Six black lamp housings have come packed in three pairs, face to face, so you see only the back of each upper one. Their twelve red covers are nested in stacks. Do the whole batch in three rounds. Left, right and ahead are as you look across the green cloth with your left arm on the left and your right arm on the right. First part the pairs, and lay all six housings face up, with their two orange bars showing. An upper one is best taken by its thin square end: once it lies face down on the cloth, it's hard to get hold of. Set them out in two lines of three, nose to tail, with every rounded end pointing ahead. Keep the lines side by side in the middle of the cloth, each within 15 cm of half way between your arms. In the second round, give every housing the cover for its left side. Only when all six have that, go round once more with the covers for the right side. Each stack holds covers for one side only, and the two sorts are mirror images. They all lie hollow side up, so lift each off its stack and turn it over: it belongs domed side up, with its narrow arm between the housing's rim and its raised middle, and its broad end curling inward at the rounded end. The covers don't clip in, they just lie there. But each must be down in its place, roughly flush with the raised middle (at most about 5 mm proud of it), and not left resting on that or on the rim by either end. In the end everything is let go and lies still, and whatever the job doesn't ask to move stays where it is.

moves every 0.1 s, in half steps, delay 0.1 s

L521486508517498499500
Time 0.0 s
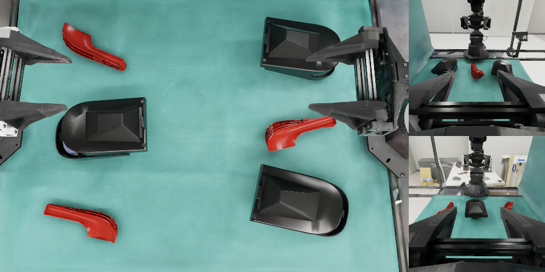C577 R538621299400501505505501600066 L453621302600500499499497400066

L541472518532494498500
L577456535556490497494
L601442550570488496494
L620450561578490496493
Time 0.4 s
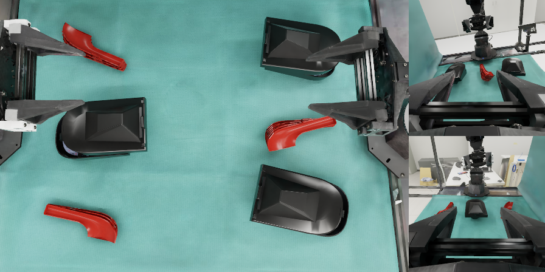C577 R538621299400501505505501600066 L461618304600501502501520402063

L626460565579494497500
L628478571580498500494
L627494575579500501495
L620514580573504503493
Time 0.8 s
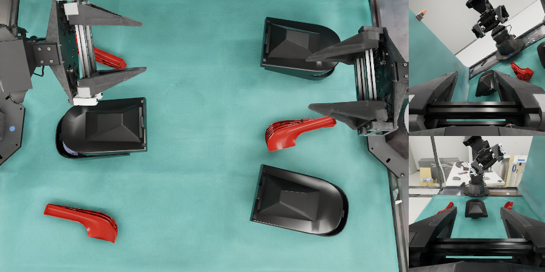C577 R538621299400501505505501600066 L483615314600502504502563423055

L612528585569506502495
L601542587564508502494
L593552589562510502500
L579566590557512502495
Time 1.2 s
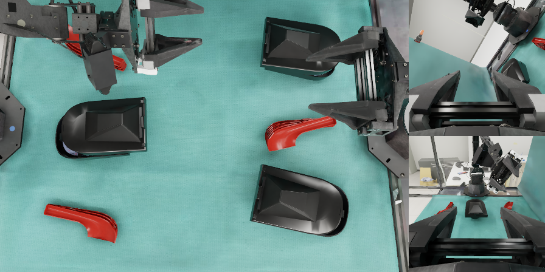C577 R538621299400501505505501600066 L506627328600506499494591460047

L569572591553512502500
L553580586546514502495
L544584581541514502500
L532584571533512499500
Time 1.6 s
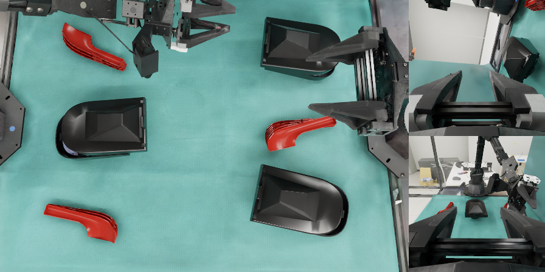C577 R538621299400501505505501600066 L516646340599513491486598489041

L526584561527510498500
L522580544519506495500
L522576532513504494500
L519552523509502494500
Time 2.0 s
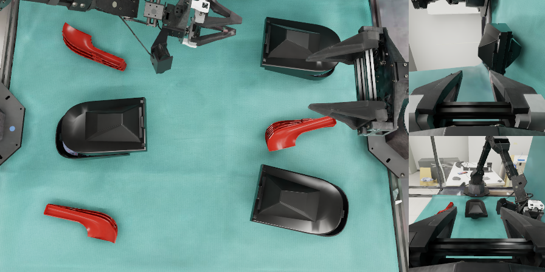C577 R538621299400501505505501600066 L520664346598516487484599502041

L516532519504498493500
L510498518502496492500
L507478516502496492500
L507464516502496492500
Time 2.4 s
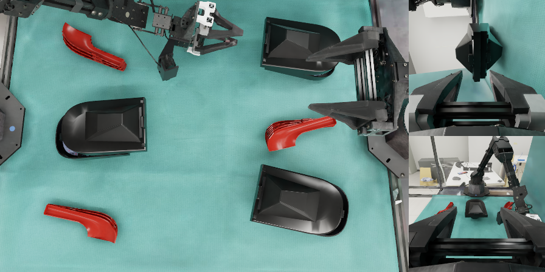C577 R538621299400501505505501600066 L522675347598517486483599504041

L506462513502498492500
L506462513502498492500
L504464512502498492500
L503468511501498494500
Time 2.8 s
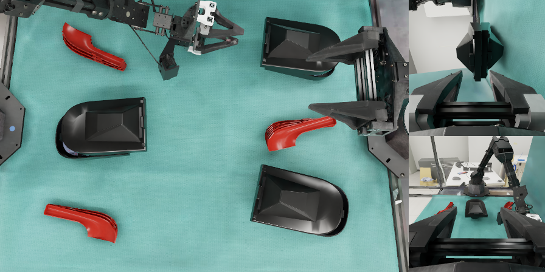C577 R538621299400501505505501600066 L522674347598516486484599504041

L501470510501498494500
L501474510
L500480507
L501488503
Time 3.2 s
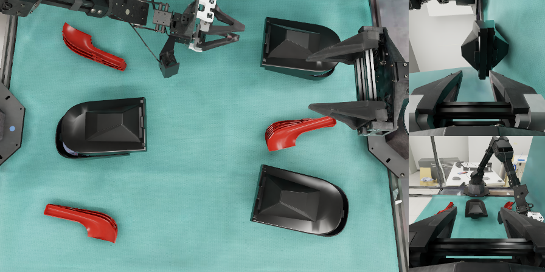C577 R538621299400501505505501600066 L522672348598514487486599505041

L500494500
hold
hold
hold
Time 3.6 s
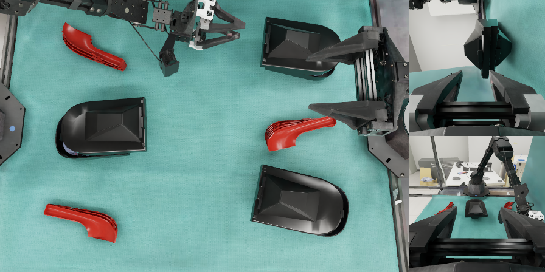C577 R538621299400501505505501600066 L522671349598514487487599505041

hold
L513508498
L523514497
L532522494
L533536488498500503500
L530540481497500505500
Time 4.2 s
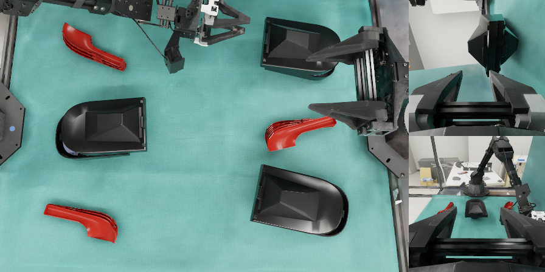C577 R538621299400501505505501600066 L526670350599512489489599505041

L528538482
L519534484
L514532488
L514532488
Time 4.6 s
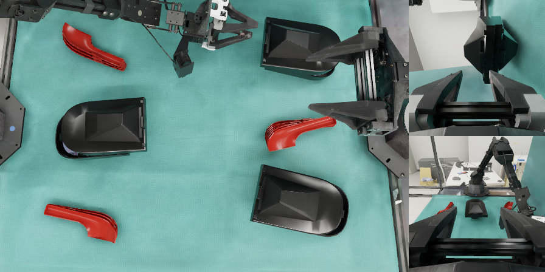C577 R538621299400501505505501600066 L529671349599512490489599505041

L517532487
L518534485
L517532484498502503500
L512530484
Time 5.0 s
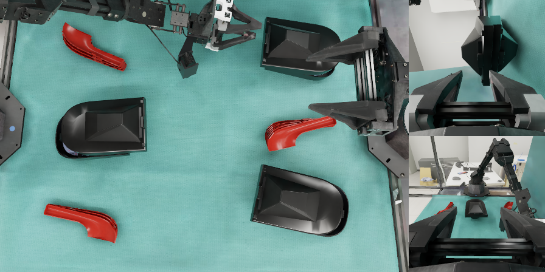C577 R538621299400501505505501600066 L532672349599512490489599505041

L507528485
L504526486
L503526488
L503526488
L503524488
